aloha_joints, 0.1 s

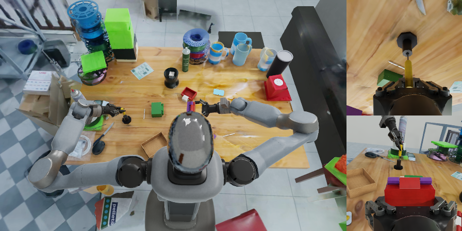R joints -144 -31 83 100 64 19 -32, 446 -47 136, 12 91 -41, 99 -8 13, 94. L joints 107 -7 -68 -98 130 -21 -51, 452 374 128, 44 -55 -71, 78 62 0, 17. Camera -190 39 1229, 48 2 -88, 2 -100 -1
[1.860, -0.117, -1.189, -1.704, 2.268, -0.371, -0.896, 0.17, -2.509, -0.549, 1.451, 1.739, 1.118, 0.335, -0.566, 0.91]

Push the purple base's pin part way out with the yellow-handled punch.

[1.829, -0.133, -1.260, -1.724, 2.280, -0.467, -0.954, 0.00, -2.391, -0.646, 1.458, 1.725, 0.949, 0.254, -0.624, 0.51]
